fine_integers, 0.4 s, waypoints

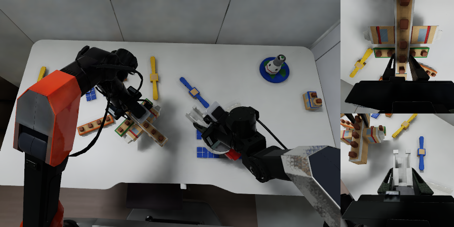R 365 -62 87, 51 60 -62, 77 -64 1, 39. L 372 164 76, -16 -21 -96, -80 60 1, 31. Camera 178 23 690, 32 2 -95, 8 -100 0
36500,-6169,8715,-23050,-10820,-11143,3857,37210,16440,7623,13008,-25869,1623,3110

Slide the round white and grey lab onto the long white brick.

24788,-602,6981,-22624,-11397,-10883,0,37208,16421,7628,13017,-25869,1639,0
